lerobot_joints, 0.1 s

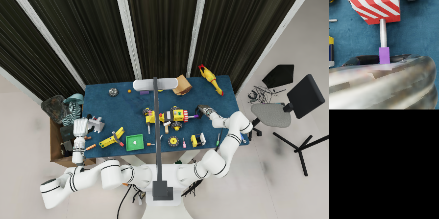R joints 50 -73 3 -76 -47 23 2, 445 -269 34, -21 54 -82, 97 3 -24, 17, tips -5 93 117, -20 110 146, -18 82 83, -33 77 73, -53 77 67. L joints 13 -64 -32 -97 102 66 1, 354 432 240, 58 -34 -74, 81 12 58, 49, tips -3 85 144, 13 129 162, 19 77 104, 39 77 99, 54 76 80. Camera -154 7 1356, 45 -3 -89, -6 -100 0
{"right_j1.pos": 50.5, "right_j2.pos": -72.6, "right_j3.pos": 2.9, "right_j4.pos": -76.2, "right_j5.pos": -46.5, "right_j6.pos": 22.8, "right_j7.pos": 2.5, "right_grip.pos": 17, "right_thumb_x.pos": -5.0, "right_thumb_y.pos": 93.0, "right_thumb_z.pos": 117.2, "right_index_x.pos": -19.7, "right_index_y.pos": 110.3, "right_index_z.pos": 146.3, "right_middle_x.pos": -18.0, "right_middle_y.pos": 82.2, "right_middle_z.pos": 82.6, "right_ring_x.pos": -32.6, "right_ring_y.pos": 77.3, "right_ring_z.pos": 73.1, "right_little_x.pos": -52.5, "right_little_y.pos": 77.2, "right_little_z.pos": 67.4, "left_j1.pos": 13.4, "left_j2.pos": -64.2, "left_j3.pos": -32.1, "left_j4.pos": -97.1, "left_j5.pos": 101.6, "left_j6.pos": 65.8, "left_j7.pos": 1.2, "left_grip.pos": 48, "left_thumb_x.pos": -3.4, "left_thumb_y.pos": 85.0, "left_thumb_z.pos": 144.2, "left_index_x.pos": 12.9, "left_index_y.pos": 128.6, "left_index_z.pos": 161.7, "left_middle_x.pos": 19.5, "left_middle_y.pos": 76.8, "left_middle_z.pos": 104.5, "left_ring_x.pos": 39.0, "left_ring_y.pos": 77.0, "left_ring_z.pos": 98.7, "left_little_x.pos": 54.2, "left_little_y.pos": 75.6, "left_little_z.pos": 80.5}

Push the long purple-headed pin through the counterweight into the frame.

{"right_j1.pos": 46.7, "right_j2.pos": -73.8, "right_j3.pos": 7.6, "right_j4.pos": -73.7, "right_j5.pos": -54.8, "right_j6.pos": 19.9, "right_j7.pos": 7.0, "right_grip.pos": 0, "right_thumb_x.pos": -5.1, "right_thumb_y.pos": 92.7, "right_thumb_z.pos": 118.0, "right_index_x.pos": -19.6, "right_index_y.pos": 109.8, "right_index_z.pos": 146.1, "right_middle_x.pos": -18.0, "right_middle_y.pos": 82.2, "right_middle_z.pos": 82.6, "right_ring_x.pos": -32.6, "right_ring_y.pos": 77.3, "right_ring_z.pos": 73.1, "right_little_x.pos": -52.5, "right_little_y.pos": 77.2, "right_little_z.pos": 67.4, "left_j1.pos": 13.4, "left_j2.pos": -64.2, "left_j3.pos": -32.1, "left_j4.pos": -97.1, "left_j5.pos": 101.6, "left_j6.pos": 65.8, "left_j7.pos": 1.2, "left_grip.pos": 49, "left_thumb_x.pos": -3.4, "left_thumb_y.pos": 85.3, "left_thumb_z.pos": 144.0, "left_index_x.pos": 12.8, "left_index_y.pos": 129.1, "left_index_z.pos": 161.8, "left_middle_x.pos": 19.5, "left_middle_y.pos": 76.8, "left_middle_z.pos": 104.5, "left_ring_x.pos": 39.0, "left_ring_y.pos": 76.9, "left_ring_z.pos": 98.6, "left_little_x.pos": 54.2, "left_little_y.pos": 75.6, "left_little_z.pos": 80.4}
